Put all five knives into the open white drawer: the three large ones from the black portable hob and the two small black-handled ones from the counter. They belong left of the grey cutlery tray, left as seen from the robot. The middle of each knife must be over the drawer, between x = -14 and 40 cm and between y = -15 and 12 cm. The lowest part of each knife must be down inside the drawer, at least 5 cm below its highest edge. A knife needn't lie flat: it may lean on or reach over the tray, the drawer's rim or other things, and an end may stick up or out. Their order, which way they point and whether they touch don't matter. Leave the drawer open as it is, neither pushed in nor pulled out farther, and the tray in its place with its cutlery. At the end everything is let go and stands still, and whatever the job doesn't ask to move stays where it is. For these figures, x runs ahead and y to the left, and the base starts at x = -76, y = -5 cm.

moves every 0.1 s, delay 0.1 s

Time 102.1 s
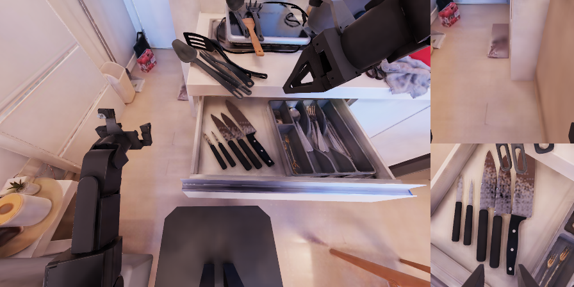C560 R539547310468588536585510552024e626516289 L433600329497537593600501502099e430606211

hold
hold
hold
hold
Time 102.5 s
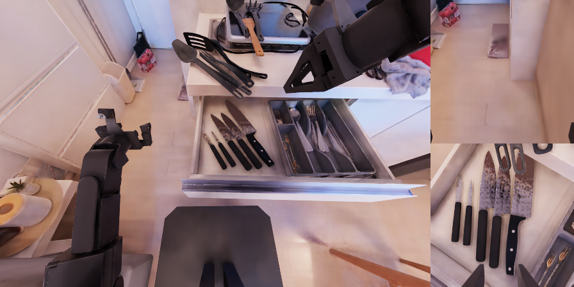C560 R539546310468588536585509552024e626516289 L433600329497537593600501502099e430606211

hold
hold
hold
hold
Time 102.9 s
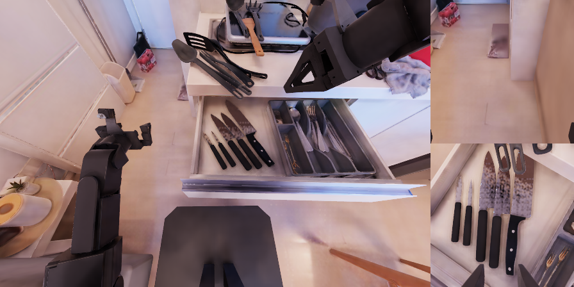C560 R539546310468588536585509552024e626516289 L433600329497537593600501502099e430606211

hold
hold
hold
hold
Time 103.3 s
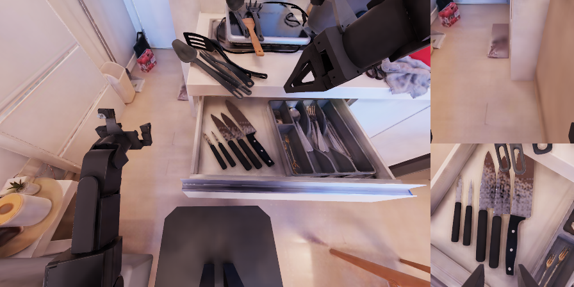C560 R539546310468588536585509552024e626516289 L433600329497537593600501502099e430606211

done
